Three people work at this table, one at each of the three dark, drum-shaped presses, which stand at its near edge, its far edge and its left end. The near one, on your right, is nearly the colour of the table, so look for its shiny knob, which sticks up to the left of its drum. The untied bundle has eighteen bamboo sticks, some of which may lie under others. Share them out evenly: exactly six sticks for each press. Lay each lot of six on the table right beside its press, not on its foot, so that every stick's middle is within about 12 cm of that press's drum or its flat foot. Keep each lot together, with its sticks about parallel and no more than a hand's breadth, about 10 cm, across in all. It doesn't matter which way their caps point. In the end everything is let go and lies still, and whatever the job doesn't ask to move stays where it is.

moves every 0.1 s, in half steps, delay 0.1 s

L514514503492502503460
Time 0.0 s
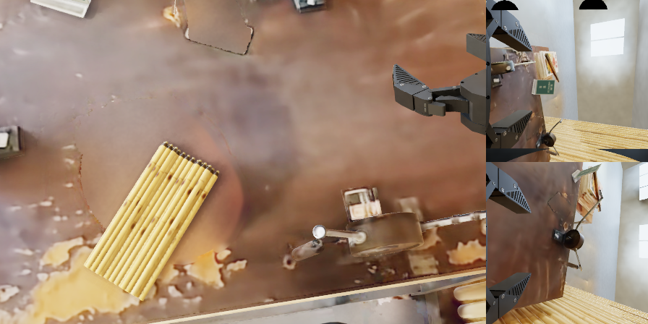C572 R560675348466559573591501542108e576666227 L398641296509526596600501490108e423659165

L528528508484504505460
L545538511475508508460
L553544514471510510462e420484524
L539524509481508507478e437484516
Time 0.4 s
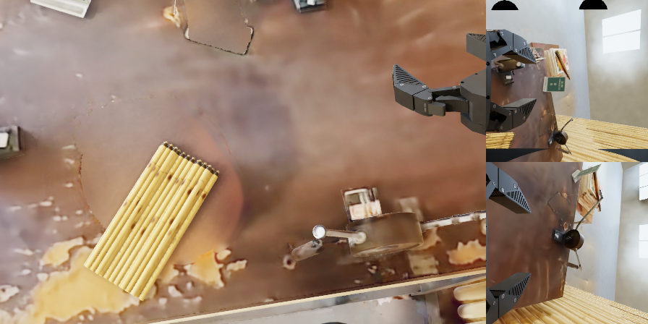C572 R560675348466559573591501542108e576666227 L404648297510540591599503487067e417658167

L538530507479508509487
L543544509473508510500
L539524511483508507500
L539524511481508507500
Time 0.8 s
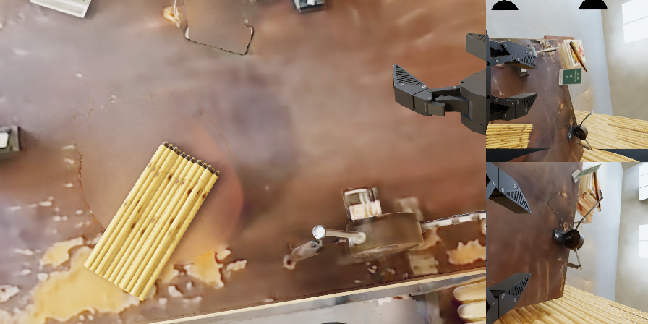C572 R560675348466559573591501542108e576666227 L412656299512555583598505482050e404657176

L545540509473508510500e429486591
L537520513483508507500e426468557
L528534508477506508500e416448556
L535548509471508510500
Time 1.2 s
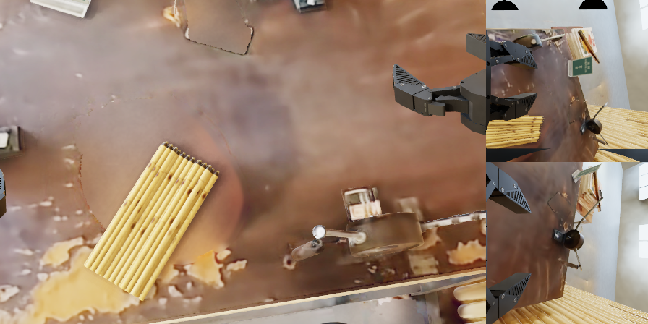C572 R560675348466559573591501542108e576666227 L420662300513567573597507476050e394654189

L529536508477506506500
L534540506475506508500e418414548
L544548505471508510500e407380562
L530544498475508508500
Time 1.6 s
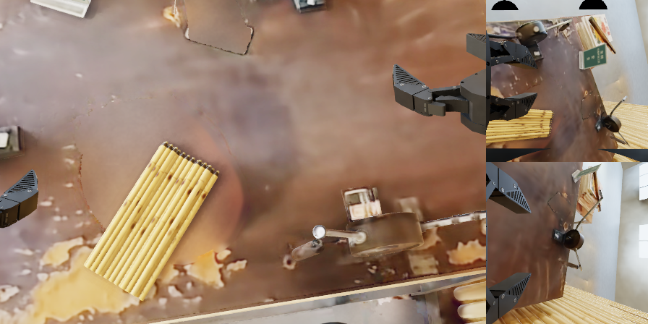C572 R560675348466559573591501542108e576666227 L428669301513579560595507471050e380643202

L530542498475506508500
L542546503471508508500
L530536504479506507500e499480572
L534534506479506507500e513492573
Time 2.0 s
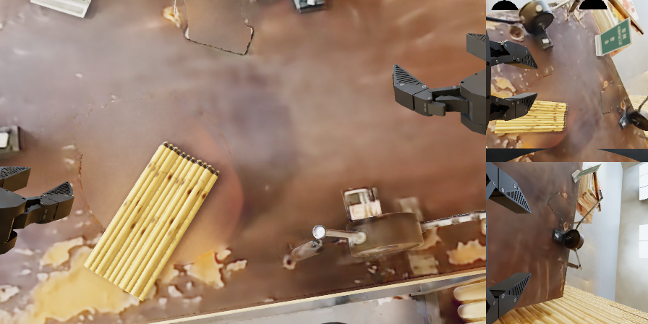C572 R560675348466559573591501542108e576666227 L435678301511589544593506465050e374632217

L542544501473508510500
L536534503479508507500
L534534502479508507500e521486568
L538540503475506510500e528480580
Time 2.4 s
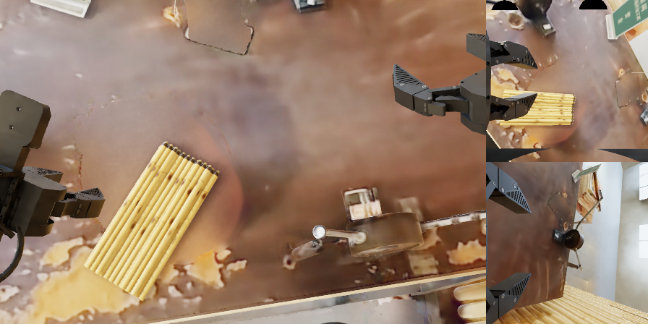C572 R560675348466559573591501542108e576666227 L443686301508595529591504459050e379632231

L532534502479506509500
L524530502483506507500
L522528500483504507500
L528528498484504505500e524474552
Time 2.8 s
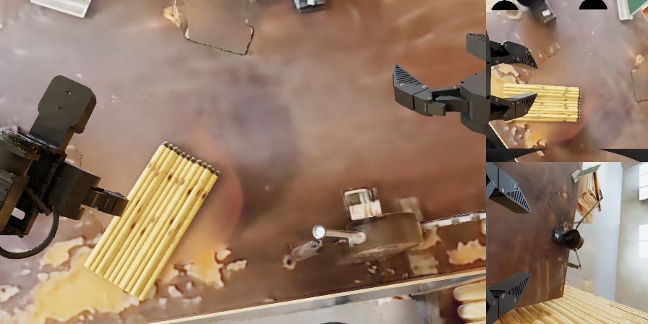C572 R560675348466559573591501542108e576666227 L449692300504599515589503455050e384629243

L520522501486504505500e517464545
L506512504492502505500
L510510501494502504500
L510510501494502504500
